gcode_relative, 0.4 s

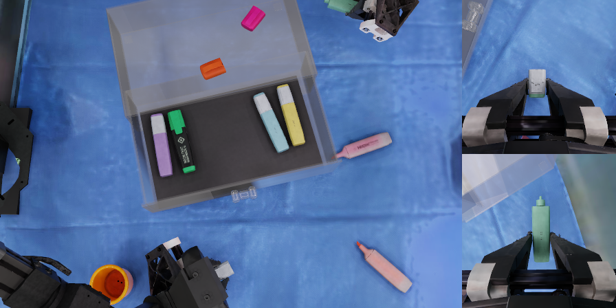R 264 -181 81, 18 49 -85, 96 -29 3, 23. L -181 45 45, 33 -57 -75, -87 -49 -2, 22. Camera -166 1 782, 23 3 -97, 1 -100 -3

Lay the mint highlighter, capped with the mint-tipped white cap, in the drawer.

T1 G91 G1 X-43.9 Y22.6 Z37.3 A1.7 B0.2 C1.2 S0.0
T2 G91 G1 X26.6 Y5.0 Z45.3 A2.5 B4.6 C-9.8 S0.0
